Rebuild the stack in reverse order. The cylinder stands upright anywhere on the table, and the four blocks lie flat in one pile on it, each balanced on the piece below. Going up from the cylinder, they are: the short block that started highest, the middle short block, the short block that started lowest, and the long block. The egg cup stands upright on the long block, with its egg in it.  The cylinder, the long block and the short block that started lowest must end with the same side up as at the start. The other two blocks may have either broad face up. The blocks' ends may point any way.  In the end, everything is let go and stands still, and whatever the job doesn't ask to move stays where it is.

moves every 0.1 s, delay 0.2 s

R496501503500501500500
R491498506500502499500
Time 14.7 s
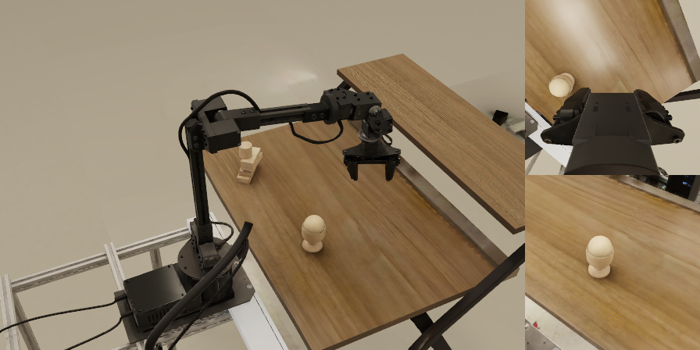C540 R550672457514598512402512515050

R486499511499504499500
R481502516499505500500
R476502521500506500500
R472503523500507501500
R470503525500506501500
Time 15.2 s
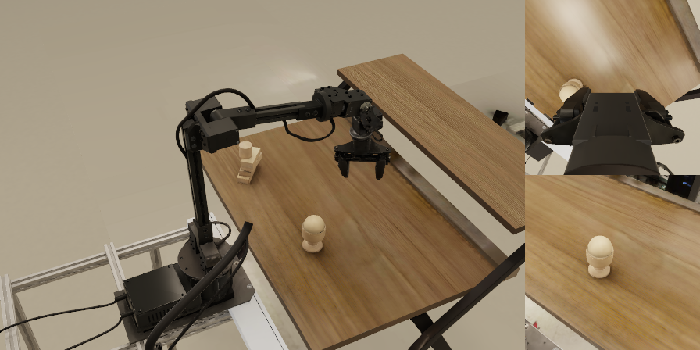C540 R545674463513599509404511525050

R470503526500506501500
R475502521500505500500
R475504521500505501500
R473506522500507502500
R474507522499506502500
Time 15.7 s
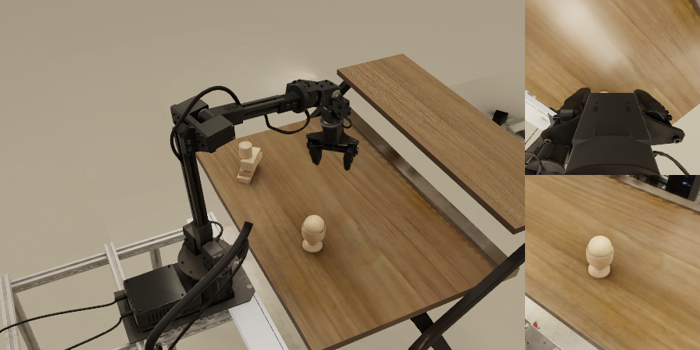C540 R532678475511599506408508539050

R473506522499506501500
R472506523500507501500
R474505522500505501500
R473504522499505501500
R472504523499507502500
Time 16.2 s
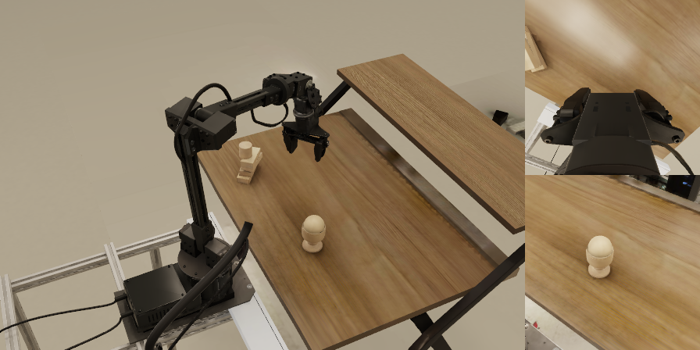C540 R520680486509600505415505552050

R474502522499506502500
R474503522500506502500
R472503524501507503500
R471504524500506503500
R471505524500507503500
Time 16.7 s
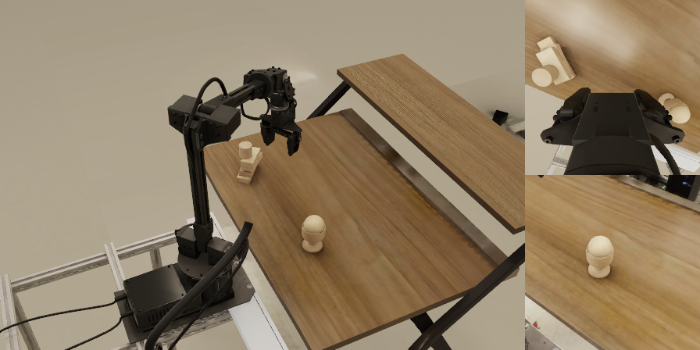C540 R507684496506600502423503564050

R473505522500507503500
R477504519500505502500
R484502514500504502500
R487501512501503502500
R489501510501503501500
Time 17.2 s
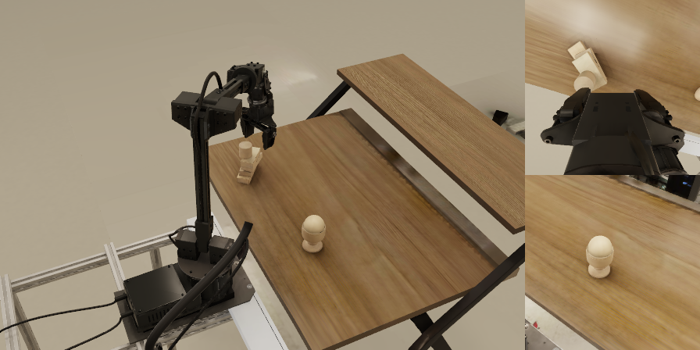C540 R496688506502600500431501572050

R489501509501503501500
R491500509502502501500
R493499508502502501500
R493499507
R493499507501502501500
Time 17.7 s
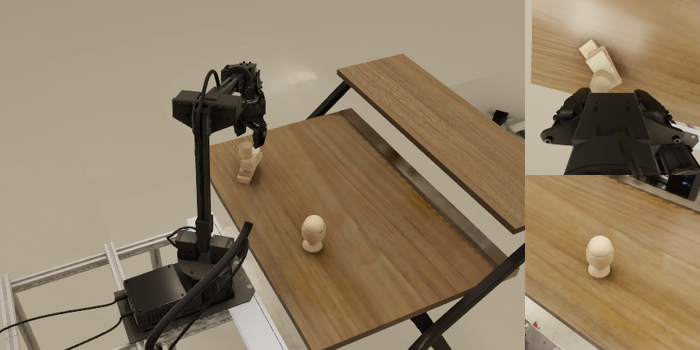C540 R492690509500600499434501575050

R493499507502503501500
R494499507502502500500
R496498505
R498497503
R499496502
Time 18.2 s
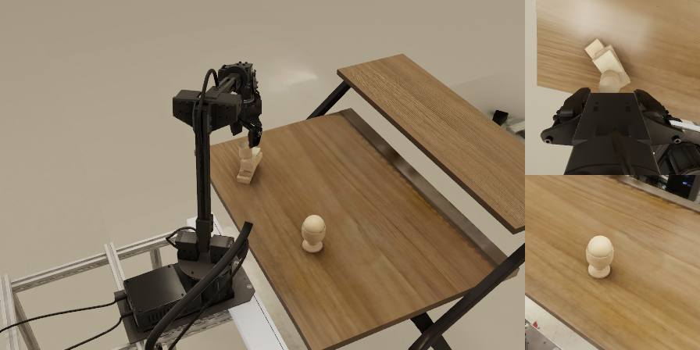C540 R490691511500600499436501577050

R499495502
R499496502
R500496502
R499496502
R500497501
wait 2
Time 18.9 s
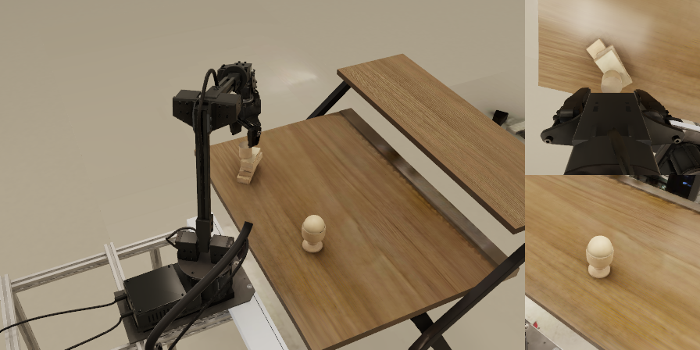C540 R490691512500600500436500577050

hold
R502512497499501501500
R504524494498502501500
R503521494497502501500
R502517493496501501500
R502514495
R501515495
R502513495
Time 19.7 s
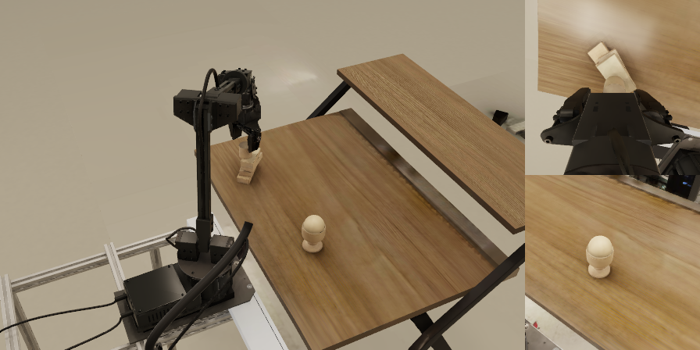C540 R490695513500600502437498577050

R501510495
R501507496498501500470
R502506495498501500470
R501505495498501501482
R501505495498501501492
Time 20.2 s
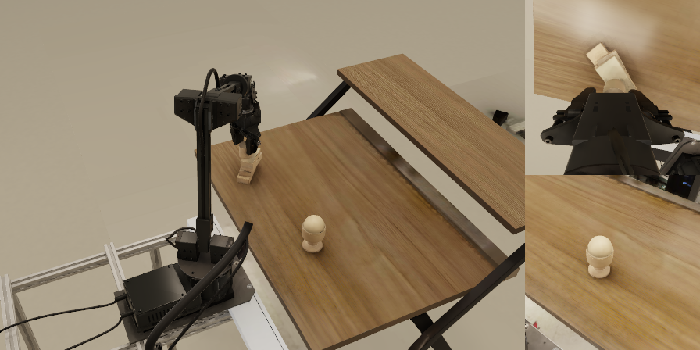C540 R490698513500600502437498577029

R502505495498500500492
R501505496498500500492
R502494497
R503482499501500500490
R512485492501500500490
R520492486500500500490
R528495483
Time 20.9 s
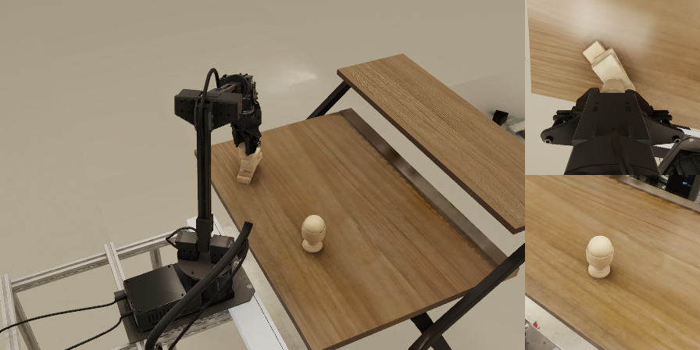C540 R491697511500600500437500577029

R532499482502501499490
R524499487503502499490
R523504488
R523508487501500500490
R522510486
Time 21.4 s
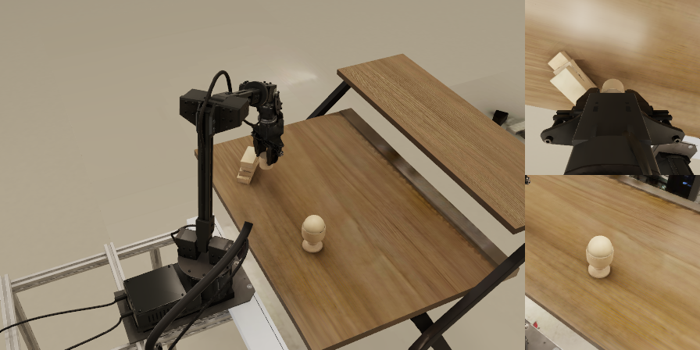C540 R504699502500600500437500578029

R516506492
R509508496
R506510499
R504512498
R503510499
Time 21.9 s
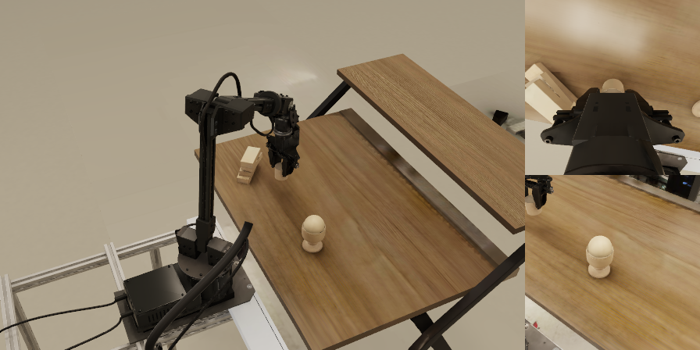C540 R511703498500600501438499578029

R503507500
R503506500
R503506500
R502505501
R502505501
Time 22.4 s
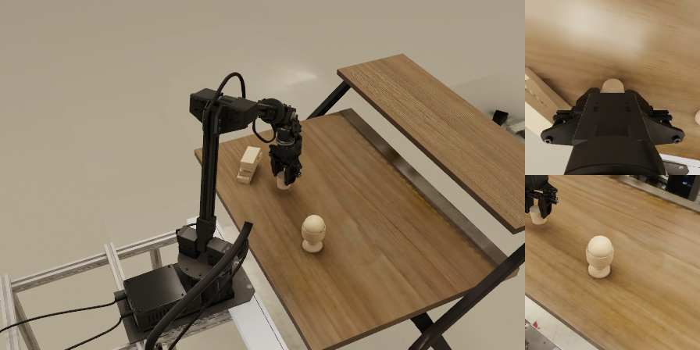C540 R512708497500600501438499579029

R502503501
R502501501
R501499502
R501499502
R501499502
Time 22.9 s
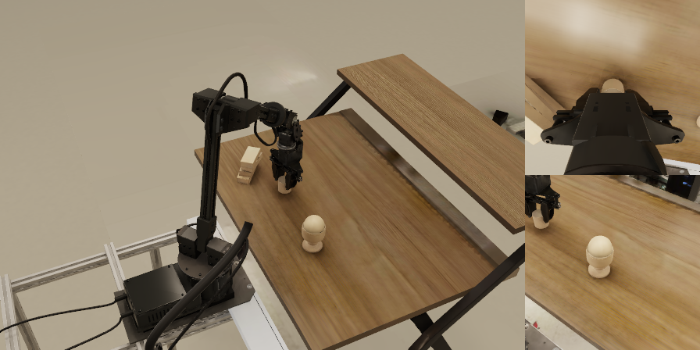C540 R512710496500600500438499578029

R500499502
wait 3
R499503501
R497507502500499500490
R497508501
R497507500
R498505499
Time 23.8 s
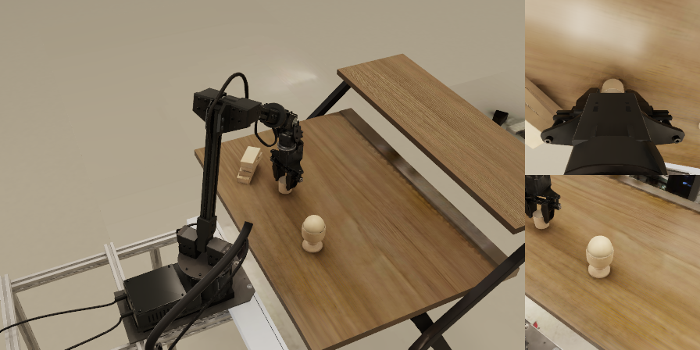C540 R513711497500600501438499578029

R499504499
R498503499499500500514
R498503499499500500514
R498503498499499500510
R498501498
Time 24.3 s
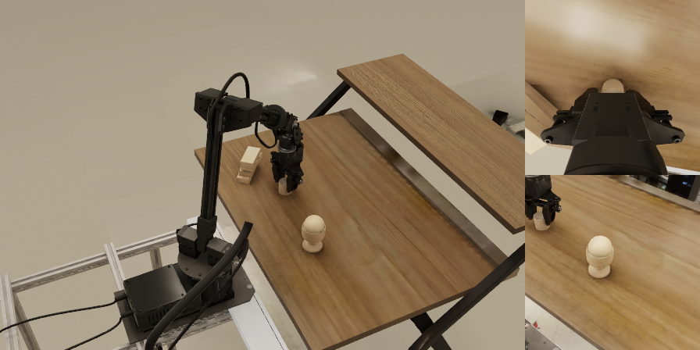C540 R513712497500600501438499578040

R498501499
hold
hold
R500491502501500500508
R501483504502500500508
R502477504501496498505
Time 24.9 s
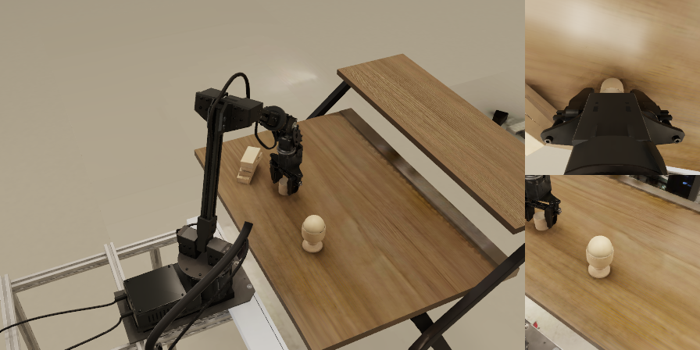C540 R512713497500600501438499578045

R502473502500492498500
R499469507502487498500
R494468511503485498500
R487474515502484498500
R482479519502484499500
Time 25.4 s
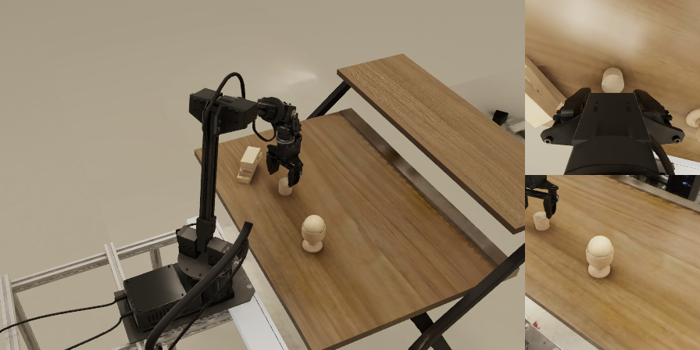C540 R510703497499600498427500568049

R478487521501483500500
R478493520500483500500
R486496513500489500500
R488496512500492500500
R488496512500491500500
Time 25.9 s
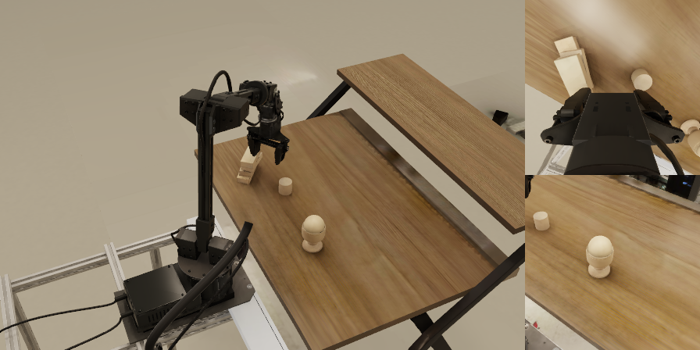C540 R501698505500600500412500547049

R488496512500490500500
R490496510500492500500
R493498509500494499500
R494498508501495499500
R494500506500495500500
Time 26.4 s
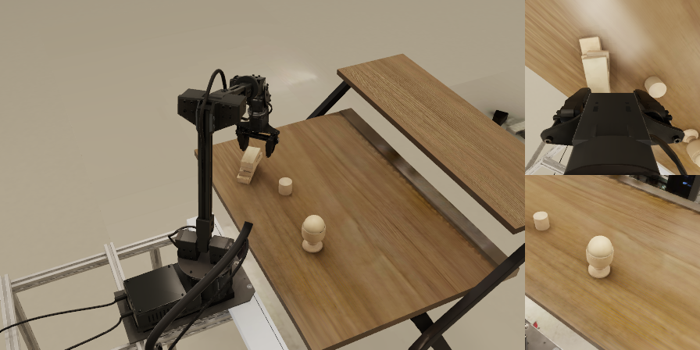C540 R496697509500600500407500536049

R495499506500495500500
R495499507500495500500
R495499506500496500500
R498499504
R499498503
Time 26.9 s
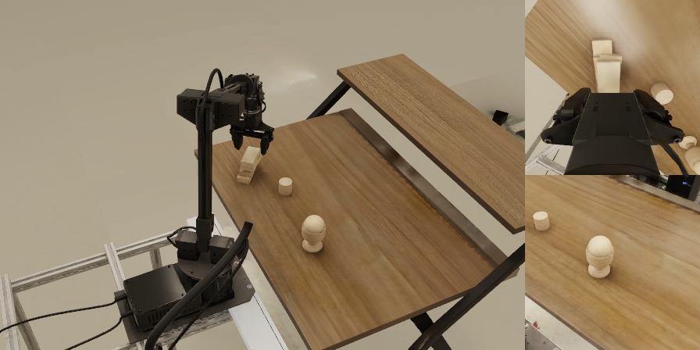C540 R493698512500600499404500528049

R501497503
R501497502
R500498502
R500498502
R501498501
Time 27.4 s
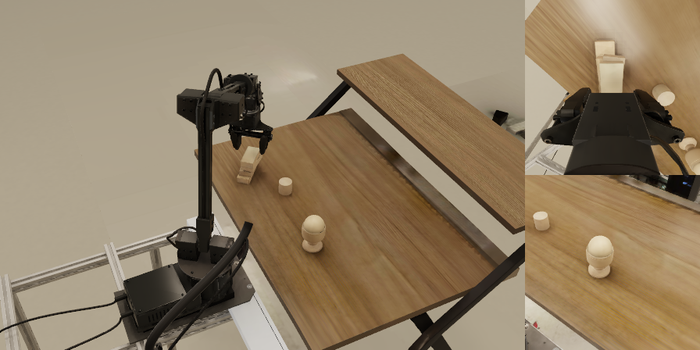C540 R493698512500600499404500528049

hold
hold
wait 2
R500511499
R499521498
R499522497
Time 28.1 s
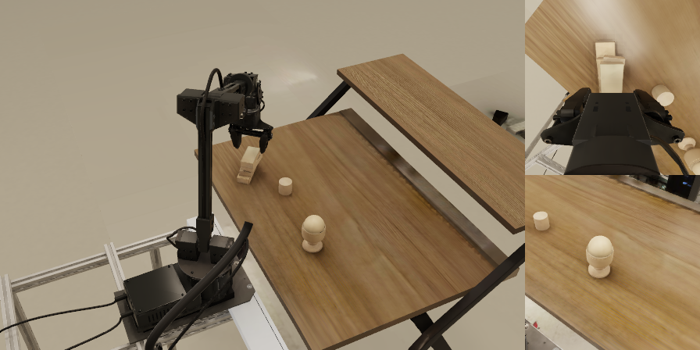C540 R493698512500600499404500527049

R499518495
R499511497
R499508497
R499505498500500500471
R499504497500500500471
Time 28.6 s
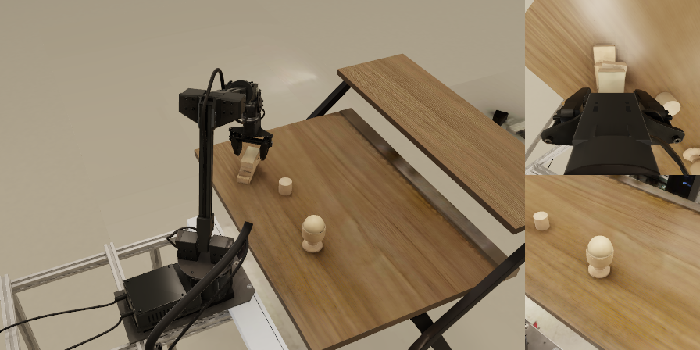C540 R493703513500600500404500527049

R499504497499500500483
R499504497499500500491
R500504497499500500491
R500503498499500500491
R502493499500501500490
R505483500502502500490
R509484494501505500490
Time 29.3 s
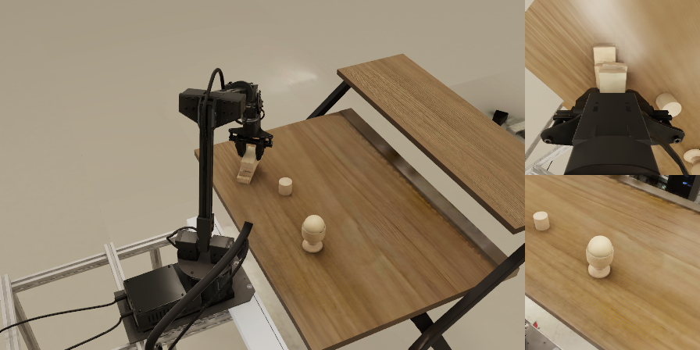C540 R493703513500600501404500527030

R514489487499507500490
R523491484501510500490
R530495482502512499490
R531496482502512499490
R527497484502511499490
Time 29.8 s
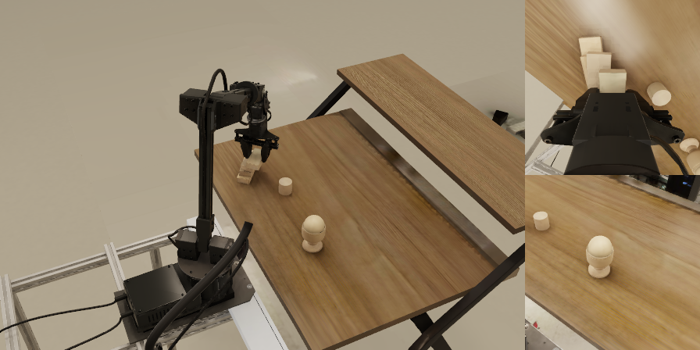C540 R499702507500600499407500536030

R523497486502509499490
R519497488502507499490
R512497494501505500490
R510499496501504500490
R509500496501504500490
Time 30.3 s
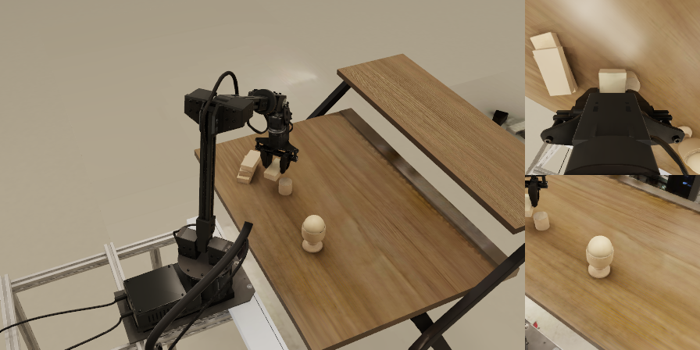C540 R508702500500600499412500548030

R509501495501504500490
R509501495500503500490
R508502496500503500490
R508502496501504500490
R508501496501503500490
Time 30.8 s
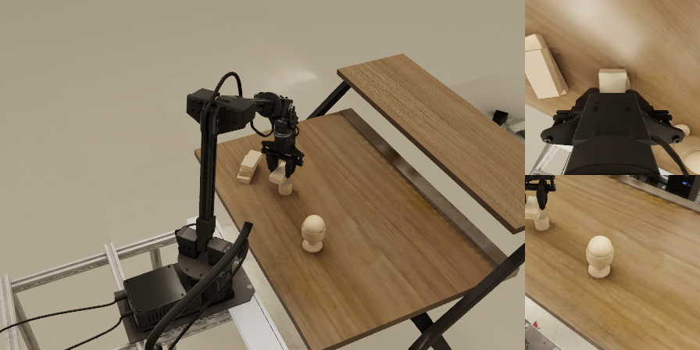C540 R511703498500600499414500551030

R507500497
R505499499
R503498500
R503498500
R502498500
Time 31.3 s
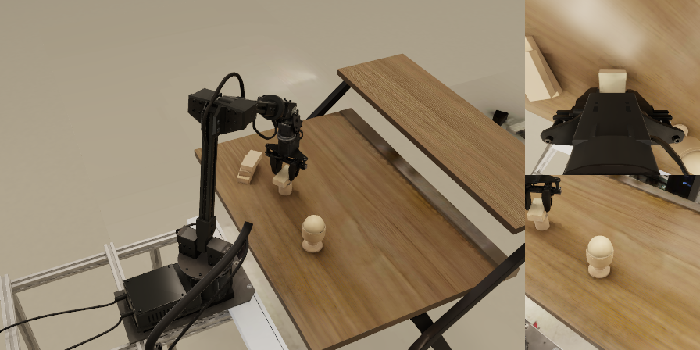C540 R513704497500600500415500553030

R502498500
R502498501
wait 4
R497503502
R495508503500499501490
R496506504
R497506502
R497504501500500501514
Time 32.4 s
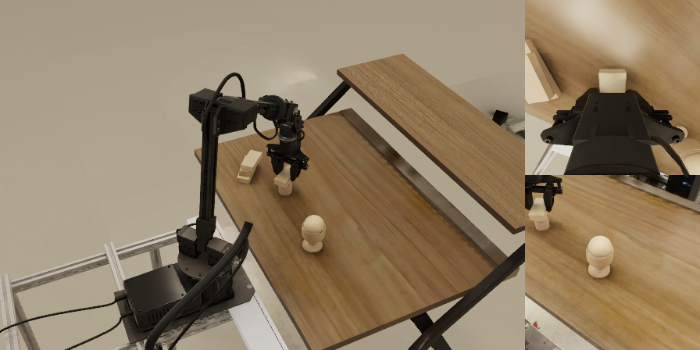C540 R513705497500600500415500553030

R497502501500500501513
R497502500500500500509
R498502500
R498502500
R498502500
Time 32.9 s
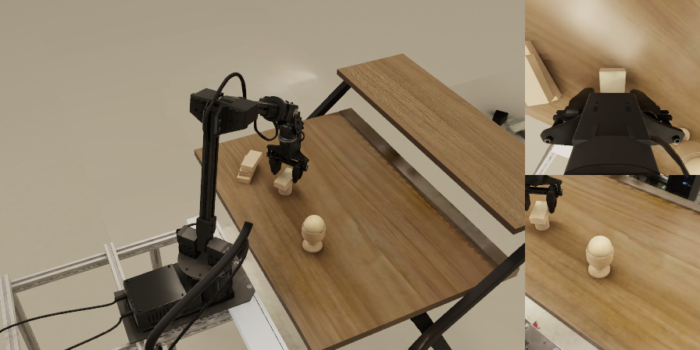C540 R513706497500600501416500554041

R498493501500499500508
R499484502501499500508
R494482508501498500505
R488485512501496500500
R481489521502494499500
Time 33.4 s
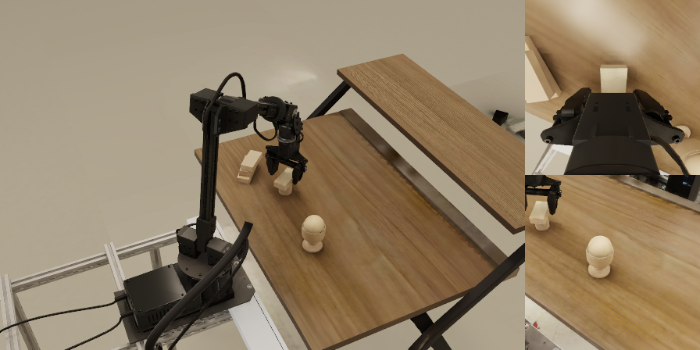C540 R511705496498600498415500553049

R475494524500494500500
R474496524500493500500
R478497522501493499500
R482499517500495500500
R486498514500496500500
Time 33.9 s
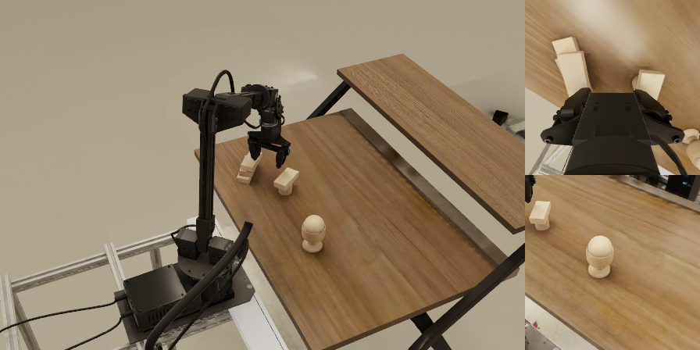C540 R501701507499600500410499543049

R492498510
R493499509
R494501509501499500500
R495500509
R495500508502498499500
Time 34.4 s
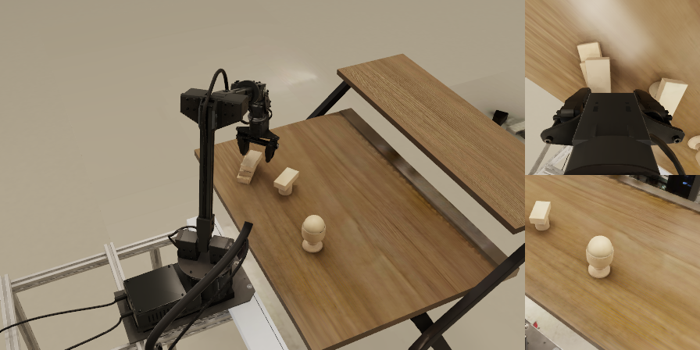C540 R496702511499600499408499539049

R496499509
R495500508
R496500508501499500500
R498499506
R500498505
